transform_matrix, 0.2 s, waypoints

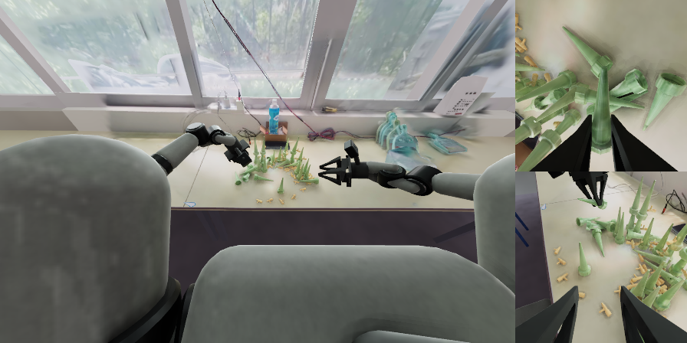R 445 -184 150, 35 86 -38, 93 -37 0, 39. L 552 110 92, 8 -39 -92, -47 80 -38, 17. Base. Camera 66 57 531, 70 0 -71, 0 -100 0
right matrix: 0.141 0.927 0.347 0.445 0.350 -0.374 0.859 -0.184 0.926 0.001 -0.377 0.150; gripper: 0.039
left matrix: -0.881 -0.465 0.085 0.552 -0.459 0.799 -0.387 0.110 0.112 -0.380 -0.918 0.092; gripper: 0.017
base: 0.000 0.000 0.000

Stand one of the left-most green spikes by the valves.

right matrix: 0.141 0.927 0.348 0.445 0.351 -0.375 0.858 -0.184 0.926 0.001 -0.378 0.150; gripper: 0.040
left matrix: -0.825 -0.563 0.054 0.542 -0.522 0.721 -0.456 0.102 0.218 -0.404 -0.888 0.093; gripper: 0.012
base: 0.000 0.000 -0.001
